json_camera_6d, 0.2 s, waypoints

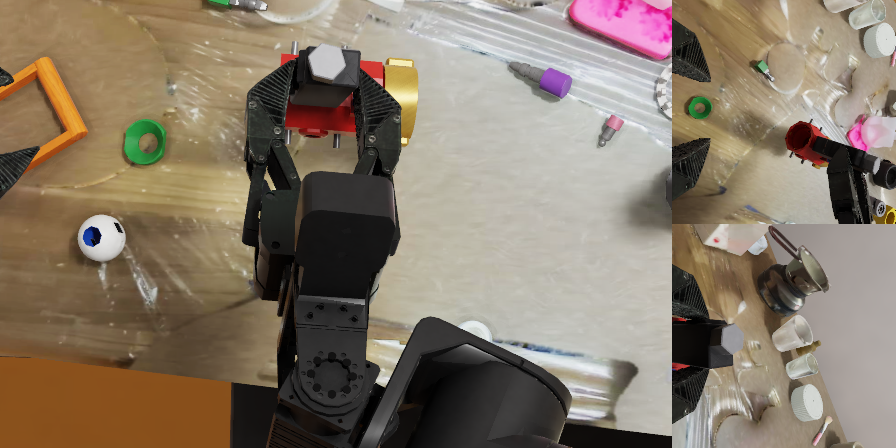R -9 -101 774, 0 -83 56, 99 8 12, 40. L -225 -75 807, 71 -16 69, 39 90 -19, 54. Camera 901, -25 -8 -96
{"right": {"position": [-0.009, -0.101, 0.774], "rotation": [0.141, -0.555, -0.820, 0.990, 0.081, 0.116], "gripper": 0.040}, "left": {"position": [-0.225, -0.075, 0.807], "rotation": [0.587, -0.405, -0.701, 0.390, 0.900, -0.194], "gripper": 0.054}}

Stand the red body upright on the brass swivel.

{"right": {"position": [0.001, -0.100, 0.764], "rotation": [0.277, -0.534, -0.798, 0.958, 0.094, 0.270], "gripper": 0.000}, "left": {"position": [-0.224, -0.074, 0.807], "rotation": [0.588, -0.405, -0.701, 0.391, 0.900, -0.192], "gripper": 0.055}}
